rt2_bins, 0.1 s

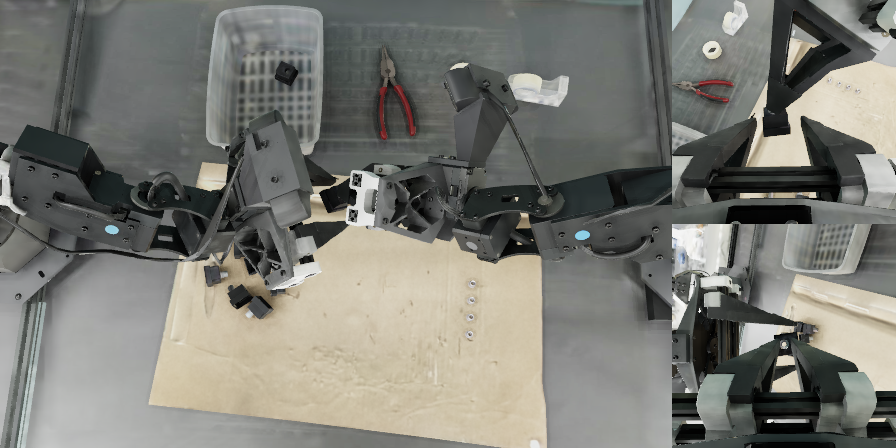R 7 -5 221, 30 75 -58, 24 -65 -72, 7. L -1 17 193, 27 -72 -64, -94 -34 -1, 43. Camera -168 -18 788, 24 5 -97, 4 -100 -4

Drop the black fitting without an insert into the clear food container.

0 128 128 128 128 128 128 255 128 128 128 128 128 128 80
